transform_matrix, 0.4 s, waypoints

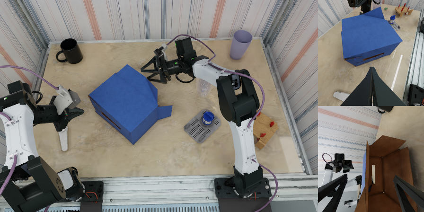R 422 40 159, -10 96 -25, 23 -22 -95, 90. L 228 266 209, 38 -67 -64, -87 -49 -1, 0. Camera -169 -2 936, 50 0 -87, -2 -100 -1
right matrix: 0.968 0.232 -0.099 0.422 0.152 -0.220 0.964 0.040 0.202 -0.947 -0.249 0.159; gripper: 0.090
left matrix: 0.305 -0.873 0.381 0.228 -0.559 -0.488 -0.670 0.266 0.771 -0.009 -0.637 0.209; gripper: 0.000

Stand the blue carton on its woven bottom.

right matrix: 0.965 0.247 -0.093 0.422 0.148 -0.214 0.965 0.039 0.218 -0.945 -0.243 0.168; gripper: 0.091
left matrix: 0.315 -0.871 0.376 0.228 -0.558 -0.491 -0.669 0.265 0.768 0.001 -0.641 0.209
